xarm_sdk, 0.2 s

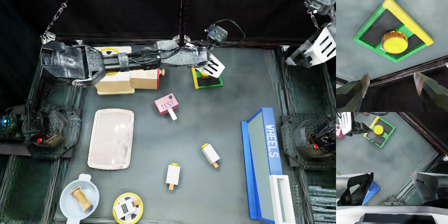R 168 -302 304, 31 29 -90, 70 -72 0, 64. L 252 -92 110, 46 -35 -81, 60 80 0, 60. Camera -201 28 784, 36 2 -93, 4 -100 -1
right.set_servo_cartesian([167.8, -302.5, 304.2, 179.9, -25.2, 44.1])
right.set_gripper_position(850)
left.set_servo_cartesian([251.6, -92.5, 110.3, -179.7, 35.7, 143.4])
left.set_gripper_position(798)

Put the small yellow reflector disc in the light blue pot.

right.set_servo_cartesian([167.8, -302.7, 304.2, 179.9, -25.2, 44.0])
left.set_servo_cartesian([261.4, -96.8, 94.6, -179.8, 35.6, 144.8])
left.set_gripper_position(813)
